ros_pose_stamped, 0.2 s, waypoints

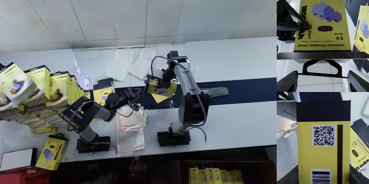R 295 -173 201, 8 42 -91, 96 -27 -3, 44. L 261 -51 170, 46 -88 -8, -2 8 -100, 61. Camera -145 -22 968, 46 -3 -89, -8 -100 -1
right_pose: {position: {x: 0.2950, y: -0.1725, z: 0.2013}, orientation: {x: -0.780, y: -0.587, z: -0.162, w: 0.144}}
right_gripper: {position: 0.0440}
left_pose: {position: {x: 0.2612, y: -0.0506, z: 0.1700}, orientation: {x: -0.168, y: 0.714, z: -0.658, w: 0.168}}
left_gripper: {position: 0.0613}

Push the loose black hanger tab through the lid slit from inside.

right_pose: {position: {x: 0.2948, y: -0.1729, z: 0.2011}, orientation: {x: -0.780, y: -0.587, z: -0.161, w: 0.143}}
right_gripper: {position: 0.0334}
left_pose: {position: {x: 0.2658, y: -0.0575, z: 0.1686}, orientation: {x: -0.178, y: 0.715, z: -0.654, w: 0.171}}
left_gripper: {position: 0.0564}
